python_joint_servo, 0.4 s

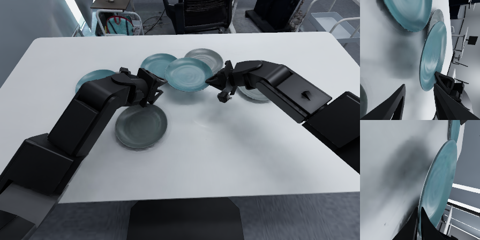R joints -40 28 50 -76 62 27 -36, 643 -79 74, 35 75 -55, 25 49 83, 4. L joints 23 -23 -28 103 111 53 -19, 591 89 107, 59 -59 -55, 38 -39 84, 40. Torso joints 74. Base. Camera 219 27 518, 50 0 -86, 0 -100 0
right.servo_j([-0.701, 0.486, 0.866, -1.331, 1.085, 0.478, -0.630])
right.gripper.move(0.004)
left.servo_j([0.398, -0.401, -0.492, 1.798, 1.939, 0.927, -0.330])
left.gripper.move(0.040)
torso.move(0.074)
base.move(0.000, 0.000, 0.000)

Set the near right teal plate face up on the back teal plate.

right.gripper.move(0.000)
left.servo_j([0.400, -0.399, -0.484, 1.795, 1.929, 0.932, -0.335])
left.gripper.move(0.041)
